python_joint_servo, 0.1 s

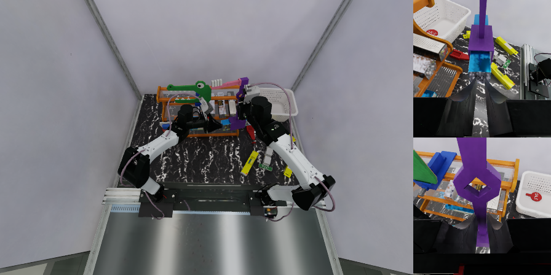R joints 31 75 80 -23 12 6, 366 -119 361, 90 31 -29, 31 -95 -3, 16. L joints -32 90 63 16 44 -7, 321 -30 267, 25 -96 -13, -93 -27 23, 15. Camera -152 17 975, 49 2 -87, 3 -100 -1
right.servo_j([0.547, 1.306, 1.400, -0.395, 0.213, 0.098])
right.gripper.move(0.016)
left.servo_j([-0.550, 1.571, 1.104, 0.283, 0.773, -0.113])
left.gripper.move(0.015)

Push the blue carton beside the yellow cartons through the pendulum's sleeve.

right.servo_j([0.548, 1.307, 1.393, -0.399, 0.192, 0.109])
right.gripper.move(0.000)
left.servo_j([-0.566, 1.598, 1.101, 0.317, 0.768, -0.138])
left.gripper.move(0.014)
